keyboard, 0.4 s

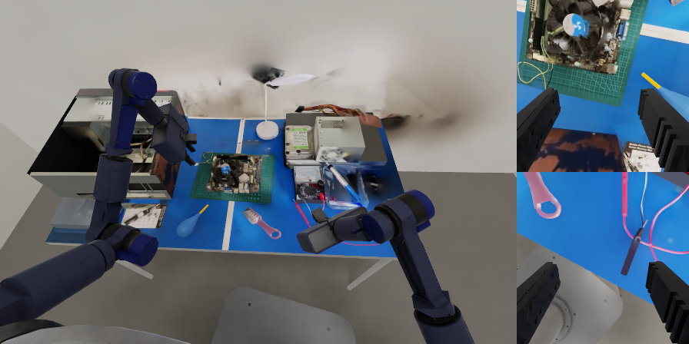R 120 643 247, -16 93 34, 91 0 42, 50. L -245 584 478, 26 97 3, 11 0 -99, 45. Base. Head 16 56. Camera 776, -5 82 57, 100 6 0

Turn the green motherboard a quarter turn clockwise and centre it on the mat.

esc
